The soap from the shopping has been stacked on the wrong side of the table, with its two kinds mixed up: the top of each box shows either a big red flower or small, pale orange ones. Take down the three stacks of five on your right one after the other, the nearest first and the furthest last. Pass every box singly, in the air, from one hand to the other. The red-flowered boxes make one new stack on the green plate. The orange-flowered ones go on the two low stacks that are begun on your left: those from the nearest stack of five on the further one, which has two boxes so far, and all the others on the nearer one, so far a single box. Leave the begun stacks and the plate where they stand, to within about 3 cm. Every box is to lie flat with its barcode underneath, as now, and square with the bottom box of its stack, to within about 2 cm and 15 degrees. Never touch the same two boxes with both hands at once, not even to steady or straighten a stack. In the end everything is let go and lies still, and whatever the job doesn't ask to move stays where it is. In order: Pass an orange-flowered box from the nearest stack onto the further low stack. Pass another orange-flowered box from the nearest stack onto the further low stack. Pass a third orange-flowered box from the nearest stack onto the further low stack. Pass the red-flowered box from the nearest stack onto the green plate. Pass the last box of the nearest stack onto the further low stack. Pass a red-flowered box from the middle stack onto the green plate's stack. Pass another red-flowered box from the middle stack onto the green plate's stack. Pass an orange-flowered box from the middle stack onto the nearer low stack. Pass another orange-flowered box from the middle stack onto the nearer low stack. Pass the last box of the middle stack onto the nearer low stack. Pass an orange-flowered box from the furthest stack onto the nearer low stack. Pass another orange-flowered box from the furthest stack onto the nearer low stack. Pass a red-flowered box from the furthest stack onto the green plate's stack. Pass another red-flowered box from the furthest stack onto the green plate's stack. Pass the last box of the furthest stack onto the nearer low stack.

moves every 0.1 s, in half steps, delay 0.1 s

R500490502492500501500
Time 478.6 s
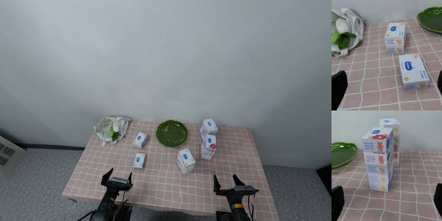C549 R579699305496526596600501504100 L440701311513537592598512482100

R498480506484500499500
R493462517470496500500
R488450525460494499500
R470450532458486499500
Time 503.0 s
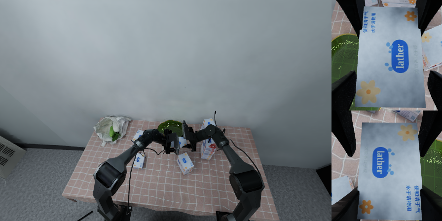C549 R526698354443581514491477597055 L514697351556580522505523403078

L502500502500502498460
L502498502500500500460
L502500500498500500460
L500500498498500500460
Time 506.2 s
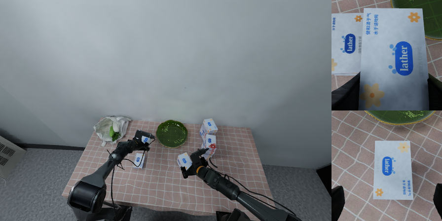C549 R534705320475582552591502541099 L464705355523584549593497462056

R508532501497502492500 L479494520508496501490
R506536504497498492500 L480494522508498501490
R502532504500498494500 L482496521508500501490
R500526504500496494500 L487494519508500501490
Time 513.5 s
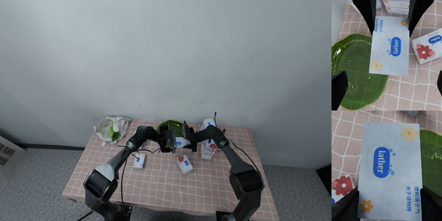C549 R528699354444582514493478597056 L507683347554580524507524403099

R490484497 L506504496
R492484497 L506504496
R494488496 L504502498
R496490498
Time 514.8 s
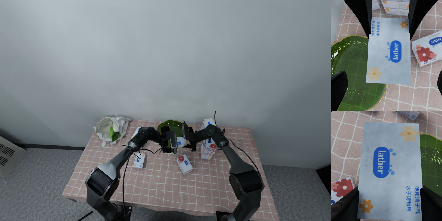C549 R526698354443581514491477597056 L510688348556580523505524403099

L524556520498506498477
L519542515498504498477
L513522509500502498487
L509512507
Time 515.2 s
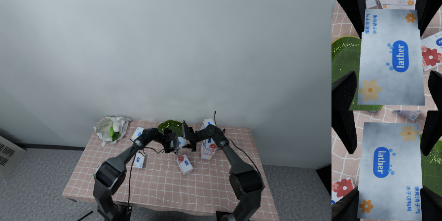C549 R526698354443581514491477597056 L513697351557580520503522403078

L506504504500502498460
L502502502500502498460
L502498500500502498460
L502498498500500500460
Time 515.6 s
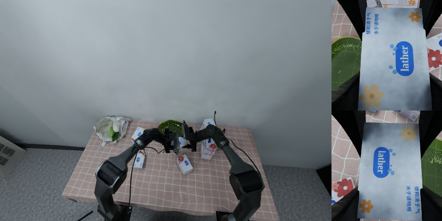C549 R526698354443581514491477597056 L514697352557580520502523403060

L502498500500500500460
L502498498500500500460
R504500500500500500540
R508500499500500500540
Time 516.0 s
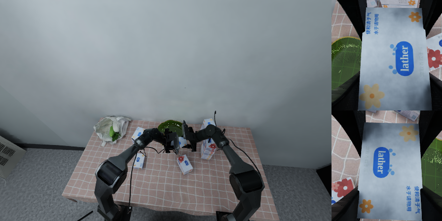C549 R526697354443581514491477597061 L514697352557580520502523403060

R520496499498506500538 L488498499500494498490
R532496498496512500518 L472496502498486498490
R543504487492528501500 L450490504498474496490
R548514476486540501500 L437480511497460492490
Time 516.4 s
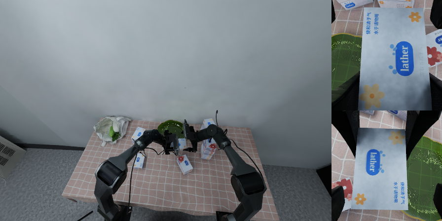C549 R529694353443580517495476597099 L512700350555581519506520402060

R542526467484548499500 L427474515497454490490
R536530465486552499500 L425476518497450490490
R529536462486552499500 L425476516495450490490
R523542460486550499500 L425478516495450492490
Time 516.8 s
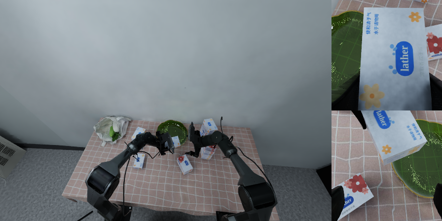C549 R534696346447581526522483596099 L501699350552580529530515406060

R517544461486550499500 L423478516497450492490
R515544461486550497500 L423480516498452494490
R513544461488550497500 L421480516498452494490
R513544461488550497500 L421480516498452494490
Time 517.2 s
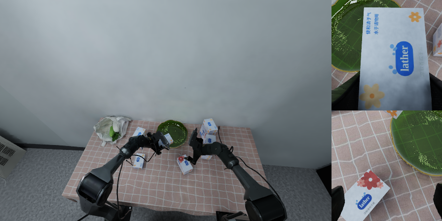C549 R534700338454582533546490588099 L490698351546580538553509416060

R511546461488550497500 L421480516498450494490
R511546461488550497500 L421480518498450494490
R509546463488550497500 L419480518498452494490
R509544463490548499500 L419482518500452494490
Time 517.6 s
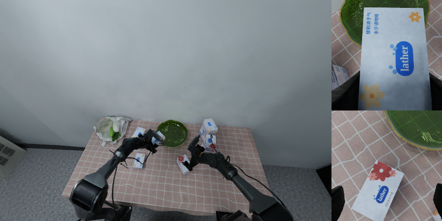C549 R534706330464585538569496573099 L479697352537582544573504432060

R510544467490548499500 L421482518500452494490
R508542471492544499500 L427484515500456496490
R507534479494534498500 L443482514502466496490
R507532485496526498500 L451486516502472498490
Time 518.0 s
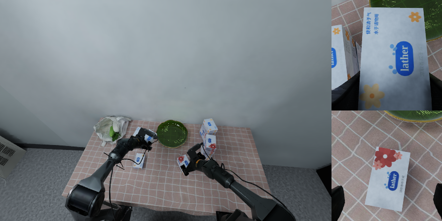C549 R534711324474587541585500553099 L469696354528583549587500450060

R507532489498520496500 L457488515504476498490
R505532490498518496500 L461490515504478498490
R505532492498514496500 L465490515504480498490
R506530494498510496500 L473486514506484500490
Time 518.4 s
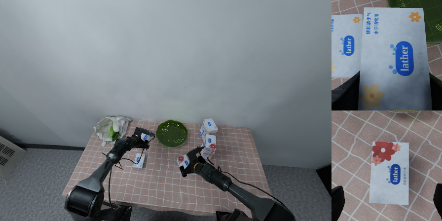C549 R534713323478588543590502543099 L464697355524584550592498460060

R506532498498504494500 L475486518506490500490
R506534502 L477488520506494502490
R506536502 L478488524506496502490
R506534502 L482490523506498500490
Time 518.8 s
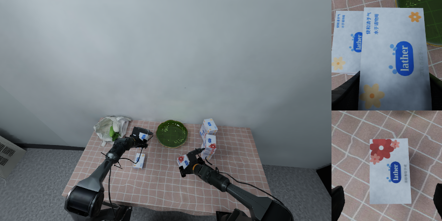C549 R534715322480588543592502540099 L462697356521584550593498464060

R506528502 L488488521506498500490
R506524500 L491486517508498499490
R506520500 L493484517508498499490
R508520499 L493484517508498499490
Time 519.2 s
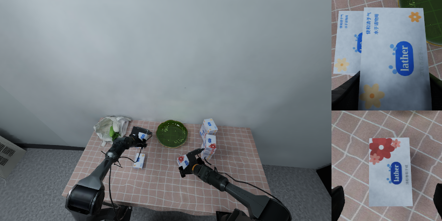C549 R534716323480588543592502540099 L461698357522584550593498463060

R508520497 L493484515506498500490
R508520497 L493484515506496500490
R506514500 L493486513506498500490
R504508500 L495492508
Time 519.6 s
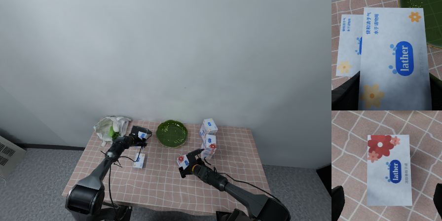C549 R535718322481588542591500541099 L461697358522583552593498464060

L496496504
L500496502
hold
hold
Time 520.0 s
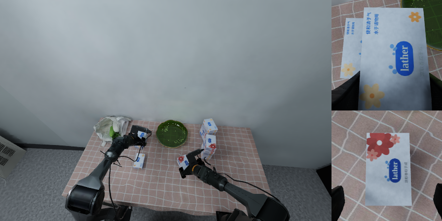C549 R535719322481589542591499542099 L460696359521582553593499464060

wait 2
R500512502 L493500511
R498522502 L484502523
R498530504500502502500 L474506532
R496532506 L472512532
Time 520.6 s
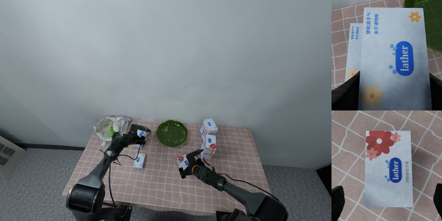C549 R535722322481589542591500542099 L458695362521581554593499464060

R496532506 L472528530498500500490
R496530506 L474542530
R498526506502502502477 L482544523
R498524506502502502477 L487536517
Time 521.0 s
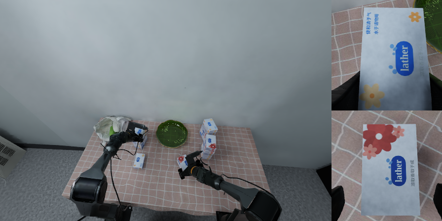C549 R534727323481588542591500541089 L454700367521582554593499464060

R498516506500502502488 L493524509500500500490
R498512506 L494520502
R500506504500500500460 L496518498500498500520
R500502504500502500460 L498516494498498500520
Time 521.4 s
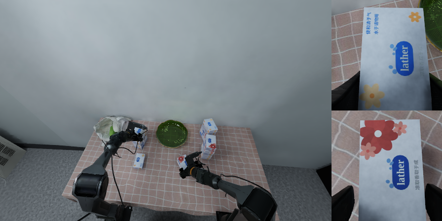C549 R533730324480588542591501541063 L453702369521580555593500464061

R502498504502502500460 L497516492496498500517
R502498502500502500460 L499516490
R502500502500502500460 L501518488494500500500
R500500502500500500460 L501516488494500500500
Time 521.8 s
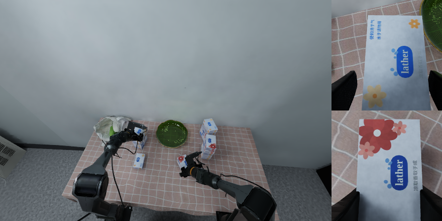C549 R533730324480588543592501540054 L453702370521580556594500465078

R502498502 L501514490
R502486502502498500490 L499496490
R500472502502494500490 L497480486
R501456508504484498490 L508458475500510500522
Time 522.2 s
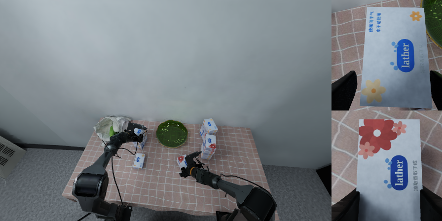C549 R534729323480588542591500542054 L452703368520581554594500465078

R499444514506476498490 L518436469502518502522
R496438522510470497490 L536430469506530504512
R494436527510468497490 L550432470510542505500
R494438531512466497490 L562442471513550507500
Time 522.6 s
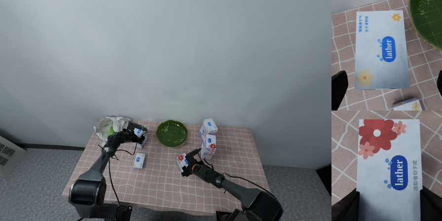C549 R535723325477589540584497554054 L456695363526581552589502454099

R493438535512466497490 L574448470512552505500
R493440537510466499490 L580452472510554505500
R493442539510466499490 L580454472510552505500
R491442539510464499490 L582456474510552505500
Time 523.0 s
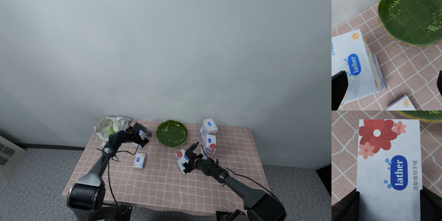C549 R535716331472588538572493569054 L467689359537580547572507431099

R491446539512464497490 L582460474512552505500
R491450541510466497490 L584462474510554503500
R491454541510466497490 L584470474510554503500
R491454541510466497490 L586474474508554505500
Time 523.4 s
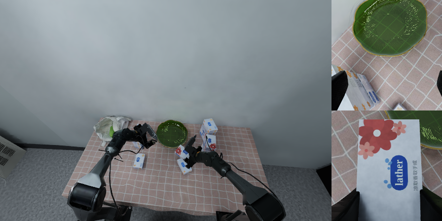C549 R534709337466587536557489581054 L479684355547579540550514414099

R491454541510466497490 L586478476508552505500
R489454541508466497490 L586480476508552505500
R489454541508466497490 L584480476508552505500
R485456539508468497490 L580482476506550506500
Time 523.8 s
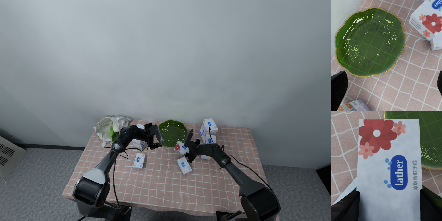C549 R533704344462587532540484590054 L491682352553579530524520405099

R484460533508470499490 L573486479506546504500
R486466527506476500490 L561490481504538504500
R484470521506478500490 L551494484504532502500
R481474517506482502490 L543496487502528502500
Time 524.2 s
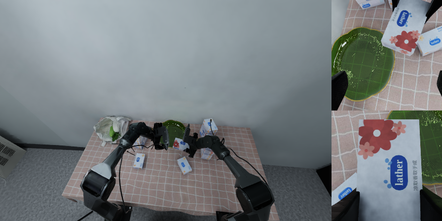C549 R531701349460587528526481595054 L501681350556580521503523403099

R481476515506484502490 L535498489502524502500
R483478513504486502490 L531498490502520500500
R485478511504490502490 L525496490502516500500
R486480507504488502490 L520500493500510498500
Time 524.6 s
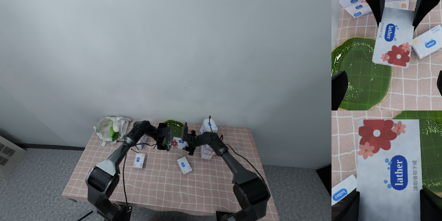C549 R529700351458587526518480596054 L505681349557581516493525403099

R486482503504486502490 L518504495500506498500
R484482501504484502490 L516508497
R486484501504486502490 L516508497
R488482503504490504490 L512506499
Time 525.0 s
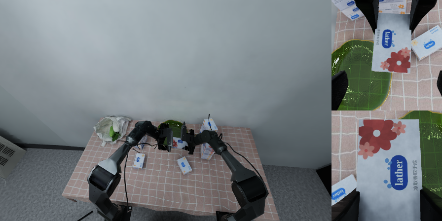C549 R528700352458587524510478597054 L506682349557581515491525404099

R490482503502496504490 L510504497
R492482503 L508500497
R494482502 L508500495
R494484500 L508500495
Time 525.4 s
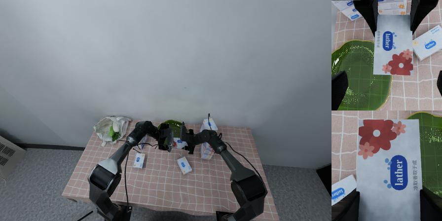C549 R528699352457587523508478597054 L506683349557581515491525404099

R494486500 L508500495
R496490500 L508498497
R498492500 L504500500
R500494500
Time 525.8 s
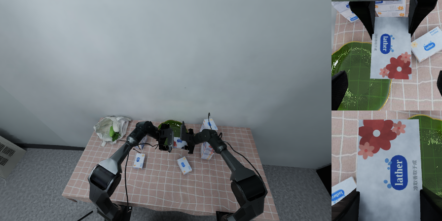C549 R527698352456587523508478597054 L507683349558580514490525404099

R500496500
R500496500
hold
hold
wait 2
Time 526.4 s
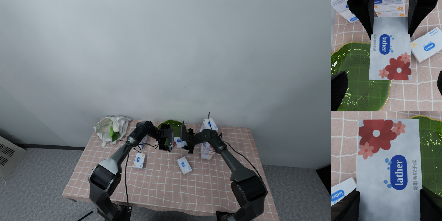C549 R527698352456586524508478597054 L507683349558580514490525404099

hold
L510516503
L519534509498502498500
L527556512
L527570514
L525562510496502498477
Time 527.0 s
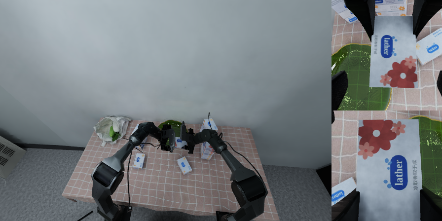C549 R527698352456586524508478597054 L511690351559580513489524404099

L521546507496502498477
L514528503498502498487
L510518499
L506510498500502500460
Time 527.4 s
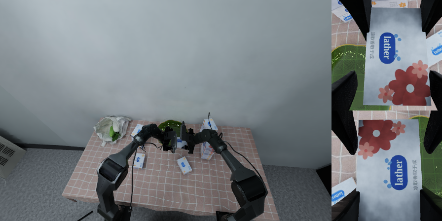C549 R527698352456586524508478597054 L514696352560579512489523403077

L502506496498502500460
L500504496498500500460
L500504498498500500460
L500504498498500502460
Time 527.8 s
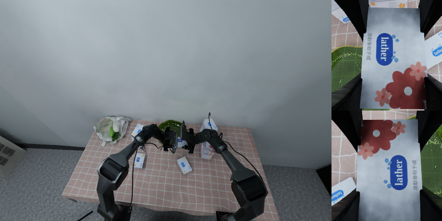C549 R527698353456586524509477597054 L514696352560579512489523403054

L498504498498500502460
R502500498500498500540 L500504498
R506500498500498500540 L500504498
R518498493498506500540 L486502501498494500490
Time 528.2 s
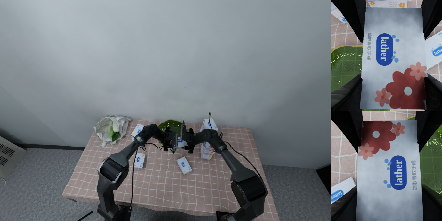C549 R527697352455586525509477597080 L514698352559580511489522403054

R531498490496512500520 L474496506498488498490
R540510477492526499505 L467498520496476496490
R546524467486536499500 L465496539496466494490
R539540459484544499500 L470496552497460492490
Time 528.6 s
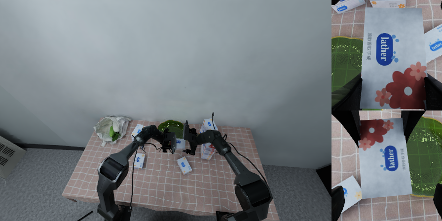C549 R531695349456586527519480596099 L510701353557581512496517402054

R533550459486546499500 L476498556497460492490
R523556458488546499500 L484502557495460492490
R513558459488546499500 L486510559493458492490
R509558459488546499500 L490512561493458492490
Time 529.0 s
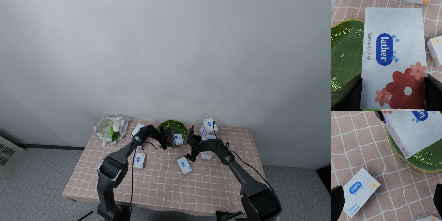C549 R535701341463588531544487589099 L508704360556581520517512402054

R507560459488546499500 L491510567496458494490
R505560462488546499500 L491508569498460494490
R503560462490546499500 L491508567498460496490
R501560464490544499500 L493508567498460496490
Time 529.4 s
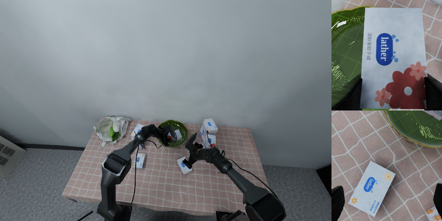C549 R535709334471590533566494575099 L507708368552581527538506408054

R501560464490544499500 L493508567498460494490
R501560464490544501500 L497508564498460494490
R499558466490542501500 L498506560498462494490
R500546476494530498500 L499498546502472496490
